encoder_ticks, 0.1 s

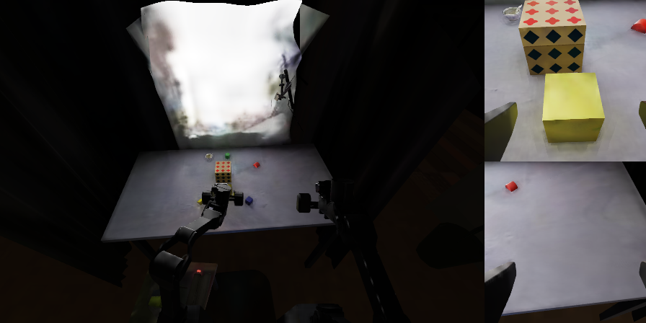R joints 0 69 74 -44 1 1, 351 -256 278, 78 -3 -63, -3 -100 0, 86. L joints -21 109 64 14 -16 -10, 503 106 102, 87 -4 -49, -5 -100 0, 86. Camera -50 36 877, 70 -2 -71, -1 -100 1
2044,2835,2886,1551,2060,2058,86,1809,3288,2774,2211,1867,1940,86

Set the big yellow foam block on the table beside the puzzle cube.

2044,2835,2886,1551,2060,2058,86,1803,3240,2759,2176,1861,1935,86
